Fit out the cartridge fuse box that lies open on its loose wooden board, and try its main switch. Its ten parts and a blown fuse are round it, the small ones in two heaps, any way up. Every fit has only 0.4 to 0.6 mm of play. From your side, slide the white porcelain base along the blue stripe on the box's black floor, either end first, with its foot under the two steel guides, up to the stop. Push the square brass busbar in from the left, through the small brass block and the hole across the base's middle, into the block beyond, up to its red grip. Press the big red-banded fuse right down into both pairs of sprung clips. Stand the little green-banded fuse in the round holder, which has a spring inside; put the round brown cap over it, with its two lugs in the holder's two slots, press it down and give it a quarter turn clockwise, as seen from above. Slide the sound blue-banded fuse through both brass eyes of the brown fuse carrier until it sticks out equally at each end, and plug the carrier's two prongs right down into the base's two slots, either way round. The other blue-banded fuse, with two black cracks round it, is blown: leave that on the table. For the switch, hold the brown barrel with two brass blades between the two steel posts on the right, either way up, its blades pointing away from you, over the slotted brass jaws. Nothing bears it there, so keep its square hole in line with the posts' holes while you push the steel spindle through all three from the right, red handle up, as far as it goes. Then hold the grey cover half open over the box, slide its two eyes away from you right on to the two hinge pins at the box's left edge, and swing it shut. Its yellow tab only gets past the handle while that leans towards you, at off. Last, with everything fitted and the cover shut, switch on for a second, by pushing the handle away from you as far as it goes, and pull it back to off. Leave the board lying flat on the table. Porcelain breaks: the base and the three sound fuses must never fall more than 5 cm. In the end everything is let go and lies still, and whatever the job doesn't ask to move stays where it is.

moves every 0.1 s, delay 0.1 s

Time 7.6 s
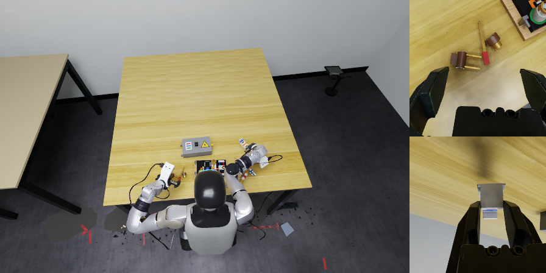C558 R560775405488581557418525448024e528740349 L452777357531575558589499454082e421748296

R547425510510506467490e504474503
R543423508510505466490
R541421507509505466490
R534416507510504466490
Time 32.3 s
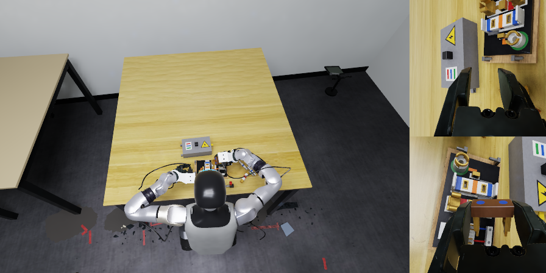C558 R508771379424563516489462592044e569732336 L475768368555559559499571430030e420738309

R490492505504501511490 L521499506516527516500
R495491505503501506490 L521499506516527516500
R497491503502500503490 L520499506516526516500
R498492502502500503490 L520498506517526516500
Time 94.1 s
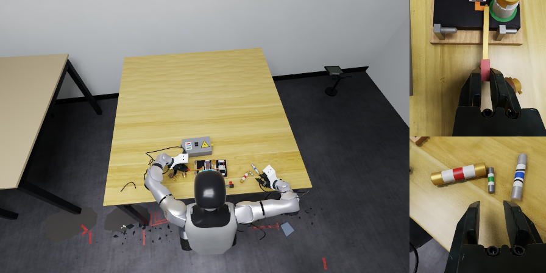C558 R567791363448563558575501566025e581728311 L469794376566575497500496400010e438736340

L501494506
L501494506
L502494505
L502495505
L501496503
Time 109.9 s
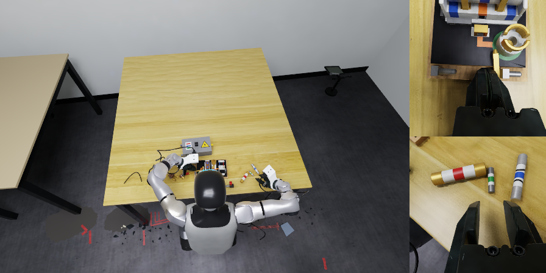C558 R567791363448563558575501566025e581728311 L481795376563578499504496400000e441732342

L505492504503501497500
L505494503502501498500
L504495502
L504496502
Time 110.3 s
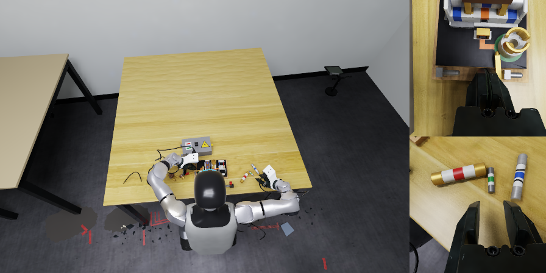C558 R567791363448563558575501566025e581728311 L481794377564577501503498400000e441732342

hold
hold
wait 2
L496494499500499502521
L492487497499497504521
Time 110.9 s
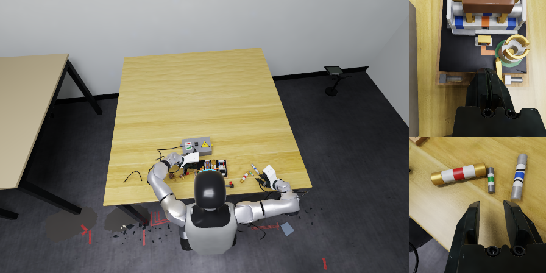C558 R567791363448563558575501566025e581728311 L482792378565576501503500400003e441731342

L480484492499495508515
L473488487498494511500
L473494484497495511500
L476500485497495510500
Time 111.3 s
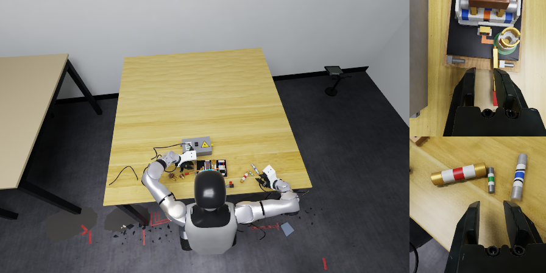C558 R567791363448563558575501566025e581728311 L476785377559581506509501400021e437724338

L479504487497496508500
L481505490498497507500
L484505492498498507500
L487504493499498506500
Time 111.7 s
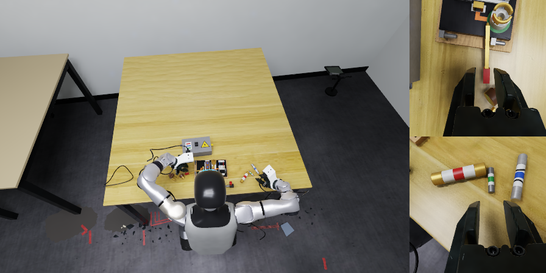C558 R567791363448563558575501566025e581728311 L470785373552585507514499401021e434720335

L490504495499498504500
L492506495499499504500
L493508497499499504500
L493510496499499504500
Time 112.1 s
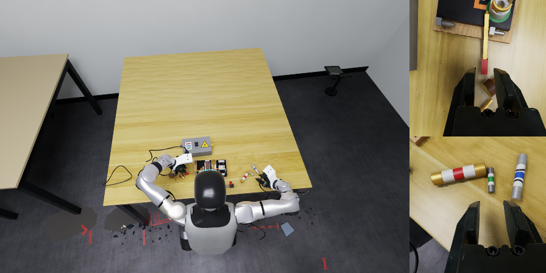C558 R567791363448563558575501566025e581728311 L467785372548587507517499401021e433719334

L493509497499499503500
L495508496
L496506497
L497504498
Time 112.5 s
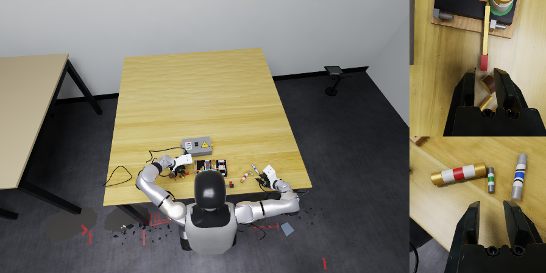C558 R567791363448563558575501566025e581728311 L466787371546588508518499402021e433719334

L497504498
L497504498
L497503498
L498502499
L499501499
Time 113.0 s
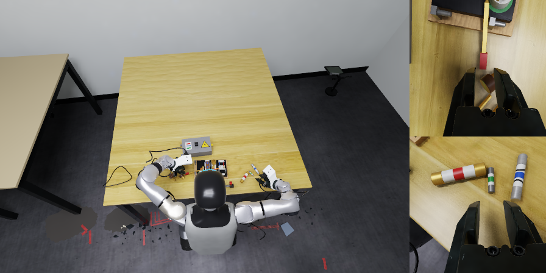C558 R567791363448563558575501566025e581728311 L465788371546589507518499402021e433720334

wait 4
L504508500
L507514501
L509516502
L506507505
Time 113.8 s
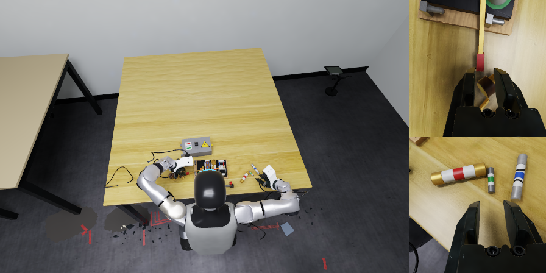C558 R567791363448563558575501566025e581728311 L466792370544590505517498401021e434721335

L506504505
L506505504
L507506503
L505504504
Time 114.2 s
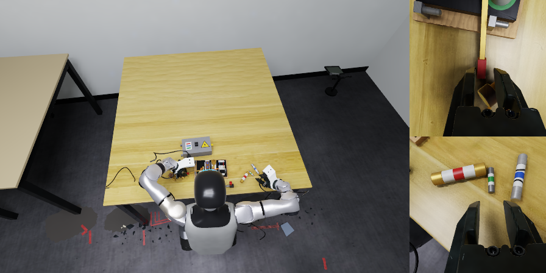C558 R567791363448563558575501566025e581728311 L468795370544590506517498401021e435723337

L505504504
L506505504
L505503503
L504501503
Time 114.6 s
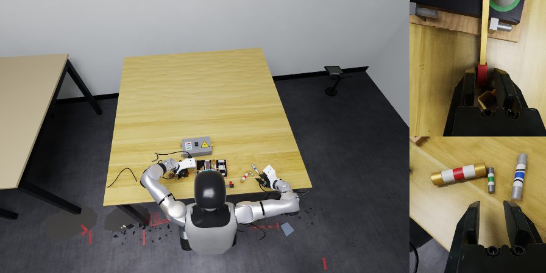C558 R567791363448563558575501566025e581728311 L469797371544590506517498401021e436725338

L503500503
L503499503
L503499502
L502499502
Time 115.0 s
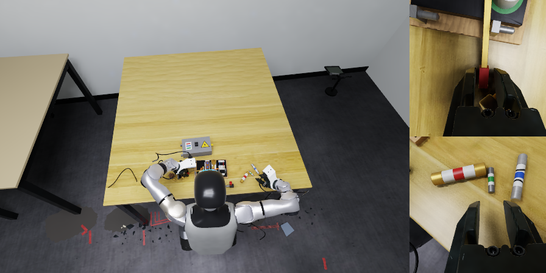C558 R567791363448563558575501566025e581728311 L469798371544590506517499401021e437725339

L502499501
L502499501501500499480
L501499501501500499480
L501499501500500499491
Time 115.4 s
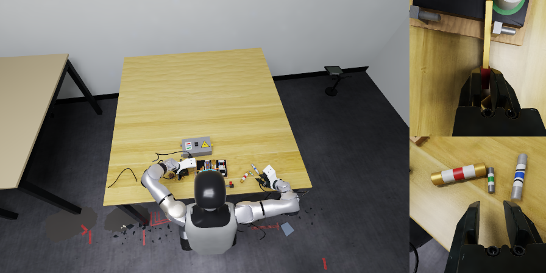C558 R567791363448563558575501566025e581728311 L470798371544589507517499402010e437725339

L501499500500500499492
L500499501500500500492
hold
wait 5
L500494502500501502492
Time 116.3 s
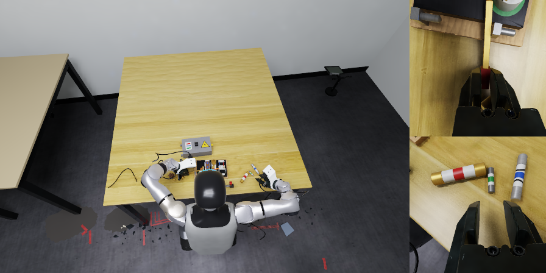C558 R567791363448563558575501566025e581728311 L470798371545589507517499402010e437725339

L499489504500502504492
L499487506499504510492
L499489506498507514492
L497494506498507515492
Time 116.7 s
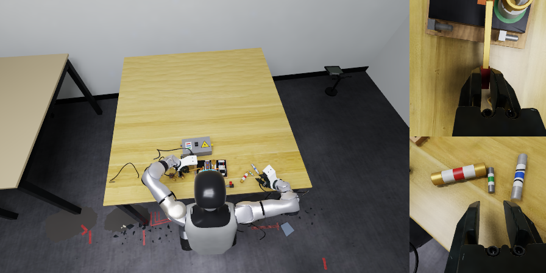C558 R567791363448563558575501566025e581728311 L471793374540592506513500401010e439722340

L493498507498505513492
L492499507499504512492
L494499507500504510491
L494501507500503509492
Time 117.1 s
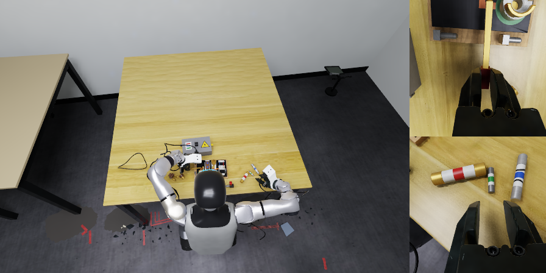C558 R567791363448563558575501566025e581728311 L471791376527596501506499400010e445720343

L494503506500502507491
L494502504501501505492
L494502502500500503492
L495502501
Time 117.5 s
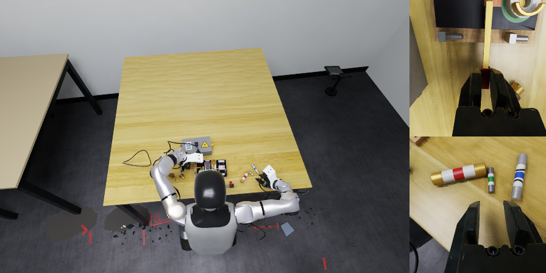C558 R567791363448563558575501566025e581728311 L471792378521598500503499400010e447720344

L496501501
L496501500
L497501500
L498501500
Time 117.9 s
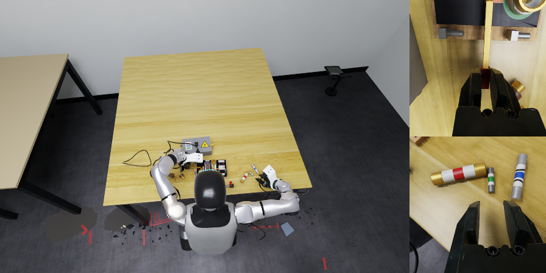C558 R567791363448563558575501566025e581728311 L470792378520598500503499400010e448720344

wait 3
L501502500
L502503500
L503503500
L504503500
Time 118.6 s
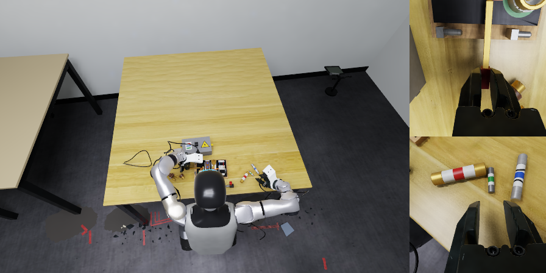C558 R567791363448563558575501566025e581728311 L470793378519598499503499400010e448721345

L504502500
L504501501
L505500501
L505499500
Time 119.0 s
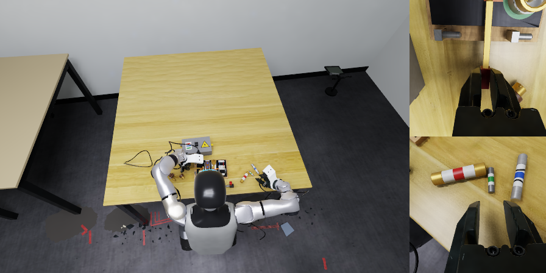C558 R567791363448563558575501566025e581728311 L470794377519598499502499400010e448721345

L505499501
L505499501
L506498500
L506498501
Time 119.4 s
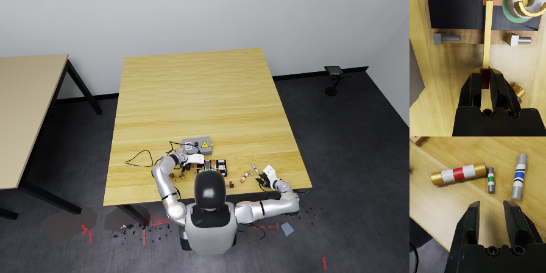C558 R567791363448563558575501566025e581728311 L471794377519598499502499400010e449721345

L506498501
L507498501
L508498501
L510498501
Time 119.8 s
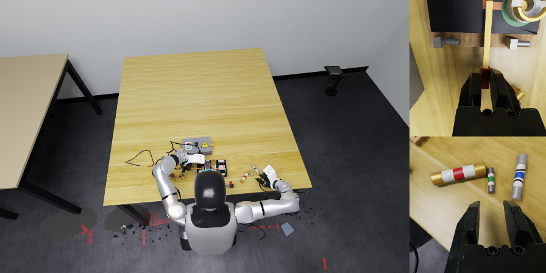C558 R567791363448563558575501566025e581728311 L472794377518598499502498400010e449721345

L511498501
L513497502
L515497502502501497491
L516497502502501496491
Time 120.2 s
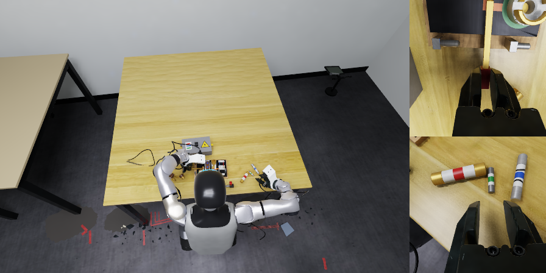C558 R567791363448563558575501566025e581728311 L472794377517599498504498400010e450721346

L517496502502501496491
L519496501501502496491
L520496501502503496491
L522496501502503495491
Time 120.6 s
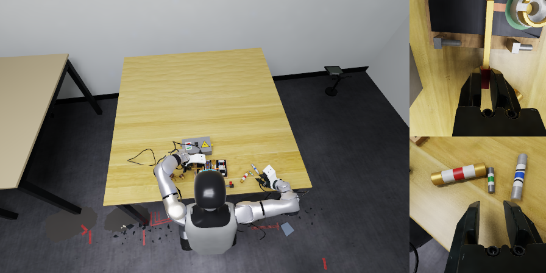C558 R567791363448563558575501566025e581728311 L472794377515599499506498400010e451722346

L523496500502503494491
L524495500501503494491
L522495499501504495491
L520495499500504495491
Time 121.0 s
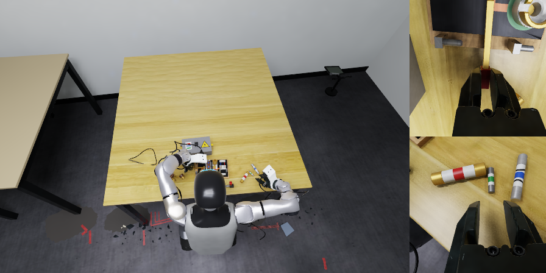C558 R567791363448563558575501566025e581728311 L474794378515599501507500400010e452722346

L518495499500504495491
L517495499500503494491
L517496499501503494491
L517496499501503494491
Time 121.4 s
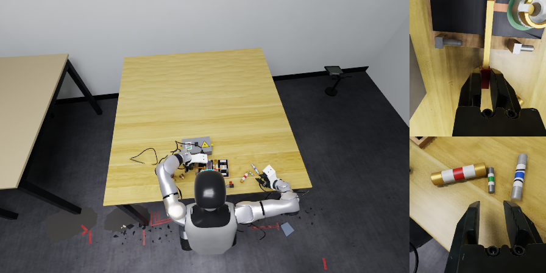C558 R567791363448563558575501566025e581728311 L474794378514599500507500400010e453722347

L518496498500504495491
L506498499
hold
hold
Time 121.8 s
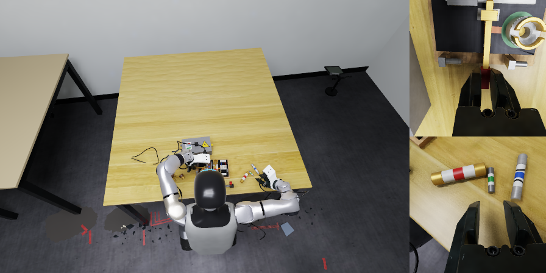C558 R567791363448563558575501566025e581728311 L479794378519598501503501400010e453722347

hold
hold
L499500500
L498500501499501502491
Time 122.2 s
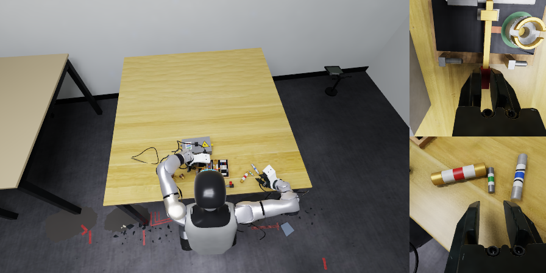C558 R567791363448563558575501566025e581728311 L479793378519598501503500400010e454721347

L499500501
L500501501
L500501501
L499500501
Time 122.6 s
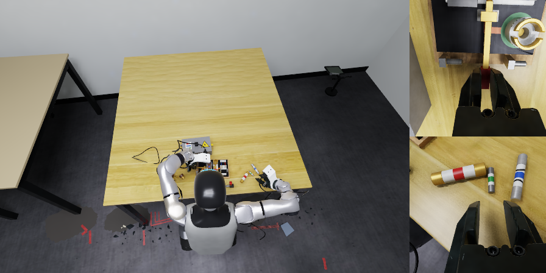C558 R567791363448563558575501566025e581728311 L479793378519598500502499400010e454722347

L499500501
L499500502
L499500501
L499500499
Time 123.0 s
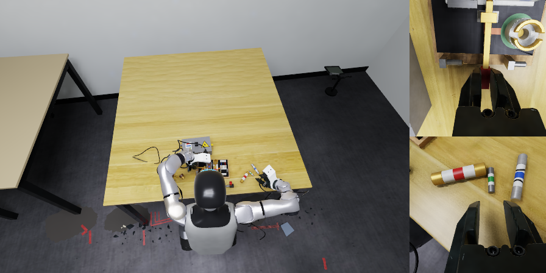C558 R567791363448563558575501566025e581728311 L480793378518598499502499400010e454722347

L499501499
L499502500
L499502502
L499502503
